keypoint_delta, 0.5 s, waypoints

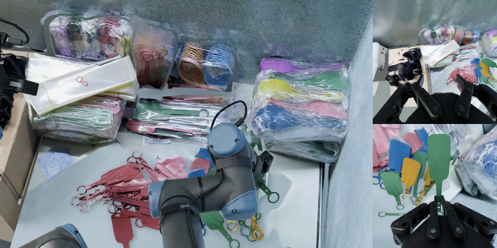R 181 1311 586, 33 94 12, 73 -33 60, 14. L -377 1028 689, 14 88 45, 97 -2 -25, 88. Camera 1438, 0 87 50, 100 0 0

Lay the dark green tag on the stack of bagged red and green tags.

R456492611452504490415522487
